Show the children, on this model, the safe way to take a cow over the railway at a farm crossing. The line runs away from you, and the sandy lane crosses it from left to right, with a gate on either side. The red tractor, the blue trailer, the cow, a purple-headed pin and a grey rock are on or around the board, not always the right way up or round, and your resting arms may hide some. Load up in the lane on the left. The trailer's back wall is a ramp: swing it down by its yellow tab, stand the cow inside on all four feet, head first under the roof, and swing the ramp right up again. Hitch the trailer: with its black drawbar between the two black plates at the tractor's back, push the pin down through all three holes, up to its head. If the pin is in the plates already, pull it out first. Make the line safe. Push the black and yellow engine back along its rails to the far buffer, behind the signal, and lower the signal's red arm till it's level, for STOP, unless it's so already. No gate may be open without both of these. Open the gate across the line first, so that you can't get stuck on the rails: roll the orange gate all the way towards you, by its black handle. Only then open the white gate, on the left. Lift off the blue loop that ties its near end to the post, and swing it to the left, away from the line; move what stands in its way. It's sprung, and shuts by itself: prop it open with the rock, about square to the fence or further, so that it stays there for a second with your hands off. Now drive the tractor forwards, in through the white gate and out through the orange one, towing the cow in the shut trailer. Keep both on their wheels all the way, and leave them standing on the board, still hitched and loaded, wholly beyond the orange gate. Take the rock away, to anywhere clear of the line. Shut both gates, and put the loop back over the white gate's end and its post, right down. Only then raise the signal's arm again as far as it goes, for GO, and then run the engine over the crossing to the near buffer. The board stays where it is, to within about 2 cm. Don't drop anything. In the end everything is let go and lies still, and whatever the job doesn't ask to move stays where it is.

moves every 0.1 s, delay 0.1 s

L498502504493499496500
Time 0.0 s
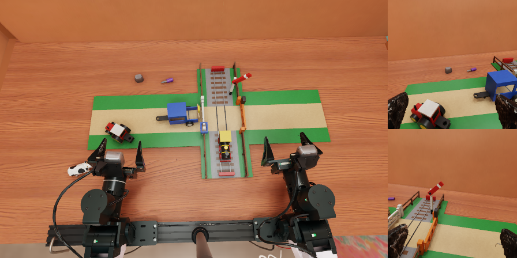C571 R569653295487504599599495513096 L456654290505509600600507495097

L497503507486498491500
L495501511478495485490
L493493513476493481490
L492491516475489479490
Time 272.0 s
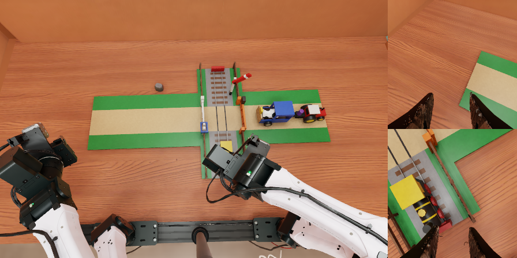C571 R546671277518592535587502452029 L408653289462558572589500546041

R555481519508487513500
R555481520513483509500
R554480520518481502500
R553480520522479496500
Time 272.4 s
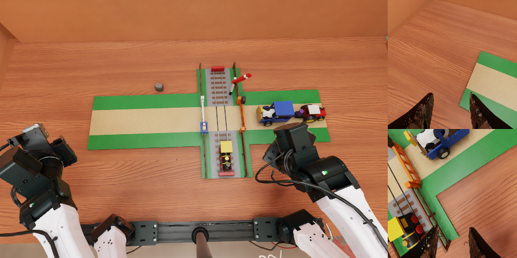C571 R570665286505590544585519451029 L408653289462558572589500546041

R552480520524478488500
R552479520525479482500
R550479520524480473500
R550478520523482467500
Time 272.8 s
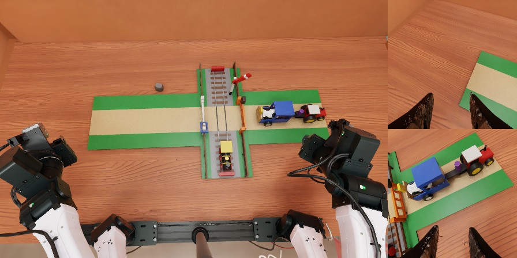C571 R593658294511574566591518464029 L408653289462558572589500546041

R527486511514486476500
R506493503506489487500
R494496502503492495500
R495493502505495498500
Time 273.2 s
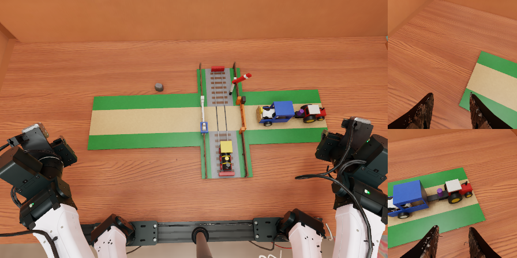C571 R604655298519561577597500476029 L408653289462558572589500546041

R496494502505497500500
R497494502505498500500
R497494502505499501500
R497494502505499501500
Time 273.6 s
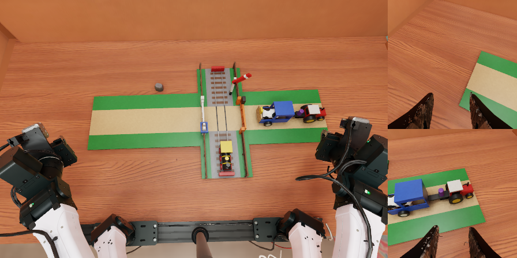C571 R604655298518561577598499479029 L408653289462558572589500546041

R497494502505500501500
R497494501505500501500
R497494501505500501500
R497494501505500501500
R497494501505500501500
R497494501505500501500
R497493501505500501500
R497493501505500501500
R497494502504500501500
R498496502503500502500
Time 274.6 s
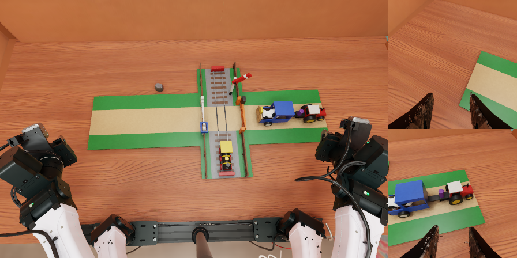C571 R604655298518560578598498479029 L408653289462558572589500546041

R498496502503500502500
R497496502503500502500
R498496501503500502500
R498496501503500502500
R498496502503500502500
R498496501503500501500
R498496501503500501500
R498496501503500501500
R498496501503500501500
R498496501503500502500
R498497501503500502500
R498498501
hold
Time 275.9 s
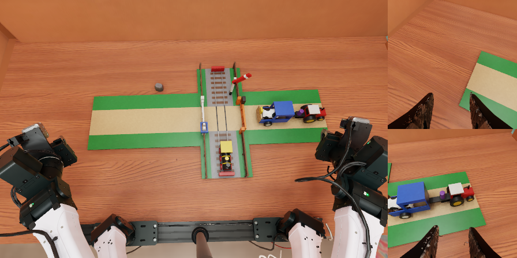C571 R603654298517559579598499480029 L408653289462558572589500546041

hold
R500498500
R500498500
hold
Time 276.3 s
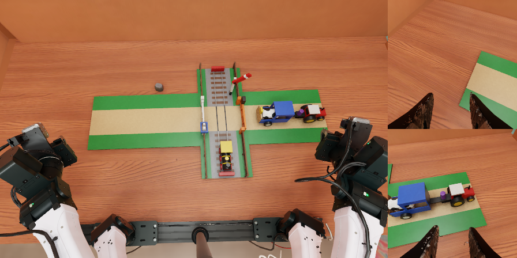C571 R603654298517558579598499480029 L408653289462558572589500546041

done
